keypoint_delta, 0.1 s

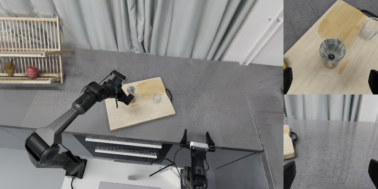R 292 805 285, 16 10 98, 99 -5 -16, 100. L -71 713 464, 40 77 50, 78 1 -63, 100. Camera 883, 2 85 53, 100 -2 0

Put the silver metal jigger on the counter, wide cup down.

R500500500 L517519517504490511511490505
